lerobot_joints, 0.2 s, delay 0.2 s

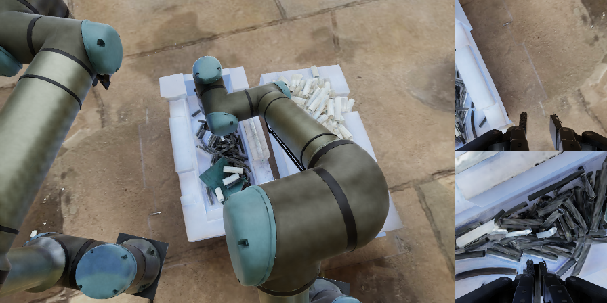R joints 119 -55 92 -128 -90 -60, 512 152 185, 0 1 -100, -100 2 0, 8. L joints 92 -95 101 -97 -90 4, 445 430 454, 0 0 -100, 2 100 0, 30. Camera 107 15 1056, 33 7 -94, 20 -98 0
{"right_j1.pos": 118.7, "right_j2.pos": -55.2, "right_j3.pos": 92.4, "right_j4.pos": -128.5, "right_j5.pos": -90.2, "right_j6.pos": -59.6, "right_grip.pos": 9, "left_j1.pos": 92.5, "left_j2.pos": -95.2, "left_j3.pos": 101.5, "left_j4.pos": -96.6, "left_j5.pos": -90.3, "left_j6.pos": 4.2, "left_grip.pos": 34}

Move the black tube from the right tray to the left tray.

{"right_j1.pos": 118.7, "right_j2.pos": -50.6, "right_j3.pos": 93.8, "right_j4.pos": -134.3, "right_j5.pos": -90.2, "right_j6.pos": -59.5, "right_grip.pos": 0, "left_j1.pos": 92.5, "left_j2.pos": -95.2, "left_j3.pos": 101.5, "left_j4.pos": -96.6, "left_j5.pos": -90.3, "left_j6.pos": 4.2, "left_grip.pos": 33}
